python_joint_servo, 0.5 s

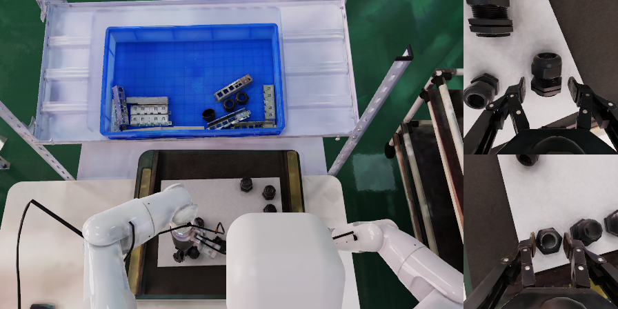R joints 72 -46 -81 76 -82 -42 28, 361 -105 90, 12 52 -84, 97 -22 0, 37. L joints -94 72 104 -68 102 69 -31, 351 172 66, -4 4 -100, -90 44 5, 61. Camera 69 30 1441, 41 0 -91, 0 -100 0
right.servo_j([1.260, -0.794, -1.410, 1.320, -1.426, -0.739, 0.497])
right.gripper.move(0.037)
left.servo_j([-1.637, 1.262, 1.813, -1.191, 1.781, 1.203, -0.548])
left.gripper.move(0.061)

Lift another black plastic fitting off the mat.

right.servo_j([1.379, -0.751, -1.405, 1.390, -1.387, -0.862, 0.587])
right.gripper.move(0.055)
left.servo_j([-1.615, 1.258, 1.767, -1.201, 1.821, 1.230, -0.548])
left.gripper.move(0.000)
